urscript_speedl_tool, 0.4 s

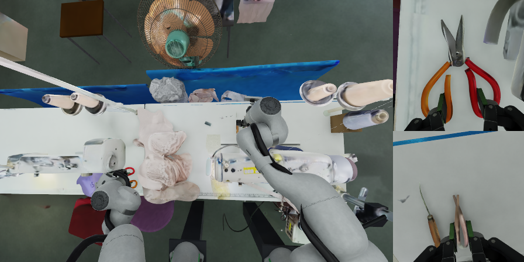R 188 896 83, -3 99 -11, 100 3 0, 20. L -479 899 -218, -20 98 0, -28 -6 96, 52. Camera 912, -9 99 6, 100 9 0

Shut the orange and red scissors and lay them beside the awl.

speedl(in_tool([0.000, 0.000, 0.000, 0.00, 0.00, 0.00]), a=5) # right
rq_move(254) # right
speedl(in_tool([0.002, -0.013, -0.004, 0.09, 0.00, 0.03]), a=5) # left
rq_move(177) # left
